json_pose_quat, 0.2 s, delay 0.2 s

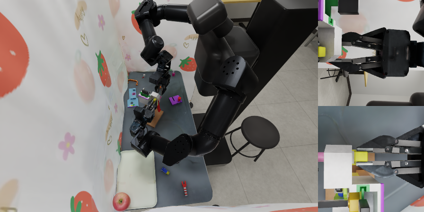R 258 -8 249, 15 21 -97, 84 -55 1, 23. L 301 59 234, -55 -84 1, -84 55 0, 12. Camera 323 575 956, -5 -56 -83, -100 10 0
{"right": {"position": [0.258, -0.008, 0.249], "rotation": [0.060, -0.871, -0.473, -0.116], "gripper": 0.023}, "left": {"position": [0.301, 0.059, 0.234], "rotation": [0.625, 0.336, -0.619, 0.338], "gripper": 0.012}}

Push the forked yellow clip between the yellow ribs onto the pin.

{"right": {"rotation": [0.059, -0.871, -0.473, -0.117], "gripper": 0.022}, "left": {"position": [0.301, 0.058, 0.228], "rotation": [0.624, 0.334, -0.620, 0.338], "gripper": 0.000}}
